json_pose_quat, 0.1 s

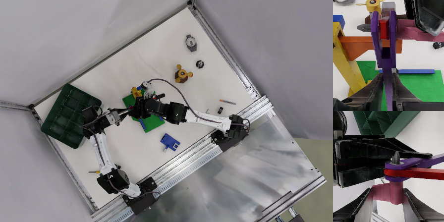R 360 67 289, 62 58 -53, -7 -62 -78, 34. L 387 82 220, -11 -99 -10, -99 12 0, 9. Camera 205 -15 1425, 6 -4 -100, -56 -83 0
{"right": {"position": [0.360, 0.067, 0.289], "rotation": [0.397, -0.856, 0.174, -0.282], "gripper": 0.034}, "left": {"position": [0.387, 0.082, 0.220], "rotation": [0.499, 0.493, -0.555, 0.446], "gripper": 0.009}}

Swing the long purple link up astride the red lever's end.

{"right": {"position": [0.377, 0.060, 0.295], "rotation": [0.385, -0.850, 0.195, -0.301], "gripper": 0.000}, "left": {"gripper": 0.000}}
